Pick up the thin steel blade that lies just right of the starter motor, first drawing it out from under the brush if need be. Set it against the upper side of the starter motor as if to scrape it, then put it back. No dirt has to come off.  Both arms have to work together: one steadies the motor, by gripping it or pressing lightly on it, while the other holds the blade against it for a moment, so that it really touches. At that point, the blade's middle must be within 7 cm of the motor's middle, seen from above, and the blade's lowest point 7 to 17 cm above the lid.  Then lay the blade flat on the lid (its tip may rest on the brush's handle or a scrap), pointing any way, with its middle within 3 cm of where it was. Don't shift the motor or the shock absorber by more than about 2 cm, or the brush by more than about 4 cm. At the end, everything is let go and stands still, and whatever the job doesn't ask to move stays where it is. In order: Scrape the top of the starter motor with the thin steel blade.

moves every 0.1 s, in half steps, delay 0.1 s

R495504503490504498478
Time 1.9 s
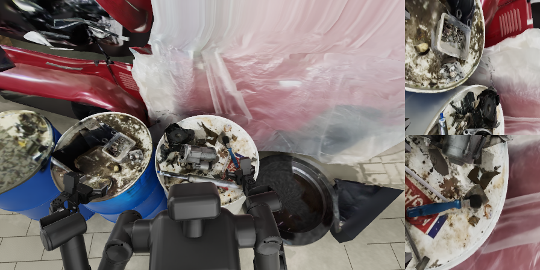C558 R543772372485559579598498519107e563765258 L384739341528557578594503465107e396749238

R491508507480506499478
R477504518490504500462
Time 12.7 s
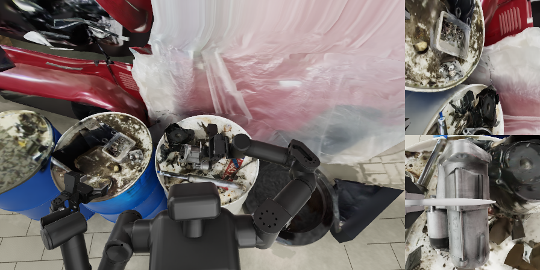C558 R497760374465593514594534510008e596706337 L384740342530556578593501463107e396750240

L538516549507514485500e505528543
L549518559507518483500e505532556
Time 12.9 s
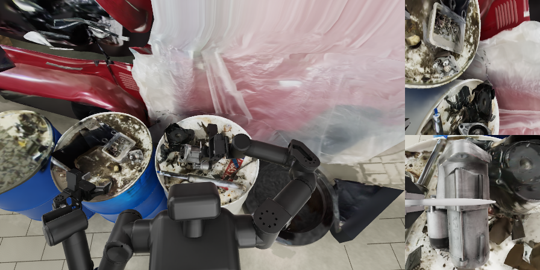C558 R497760374465593514594534510008e596706337 L387741346535553577591498460107e396752243

L564516568507524481500e505534566
L576516576507526481500e506534574
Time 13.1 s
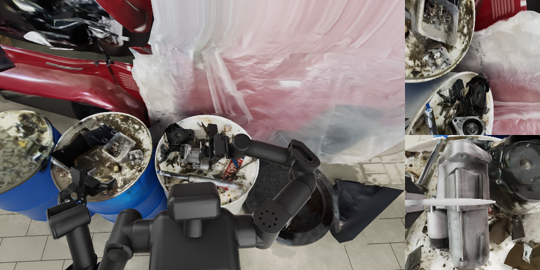C558 R497760374465593514594534510008e596706337 L392743352543549576588494453107e397755249

L590514582507530483500e508532583
L604512582507534485500e509528589
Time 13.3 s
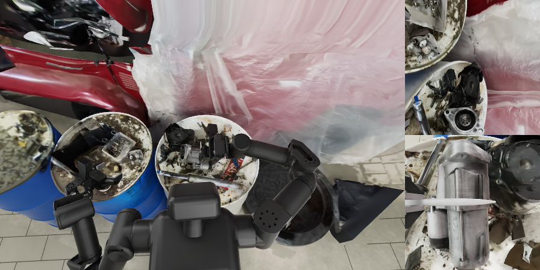C558 R497760374465593514594534510008e596706337 L400745360553544572583490445107e397758256

L616510583506538487500e513524593
L627506578506540491500e514518598
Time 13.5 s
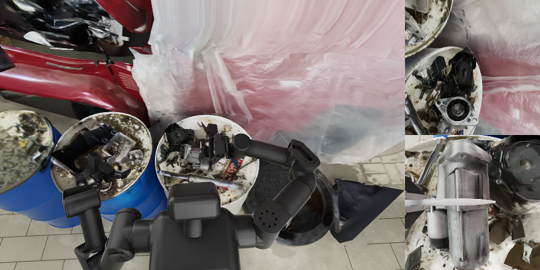C558 R497760374465593514594534510008e596706337 L410746368563540566576487436107e398761265

L636502572505542495500e514510600
L642500563504542499500e514504598
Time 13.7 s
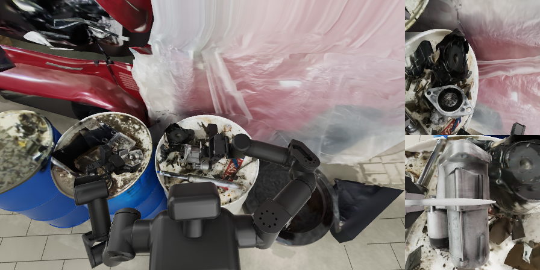C558 R497760374465593514594534510008e596706337 L426747378575537555563487423107e400762277

L643502553504542503500e516496596
L639502542505542509500e517492592
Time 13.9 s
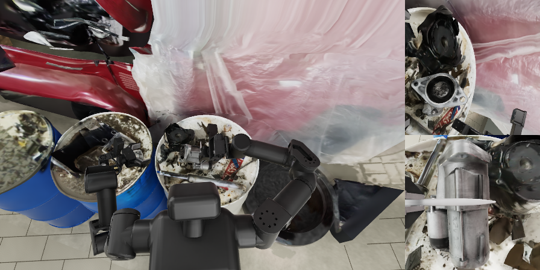C558 R497760374465593514594534510008e596706337 L440748383582537544552488415107e401762286

L633504531504542513500e516486588
L624506521504540515500e515480582
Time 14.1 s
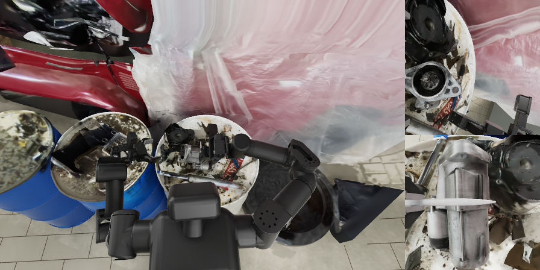C558 R497760374465593514594534510008e596706337 L453748386585540533539491408107e403761295

L611510513503536517500e514478573
L596514506503532519500e511478565
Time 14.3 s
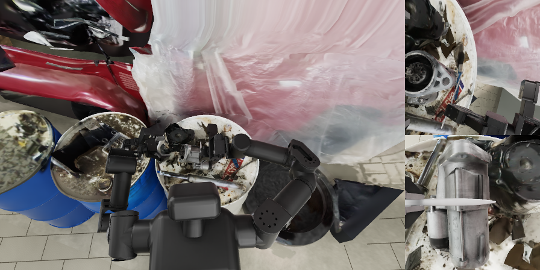C558 R497760374465593514594534510008e596706337 L464749388586545522528494404107e404759302

L583516502503528519500e511478557
L567516501503522517500e510480546
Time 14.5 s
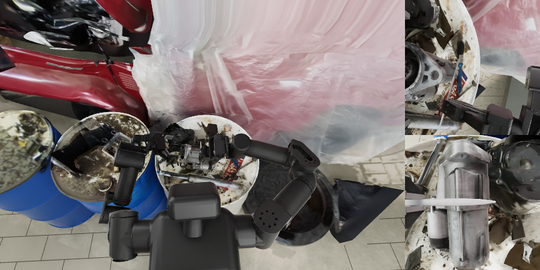C558 R497760374465593514594534510008e596706337 L470751388586549516521496402107e405757307

L551514499504518515500e508482536
L535510498502514511500e506486525
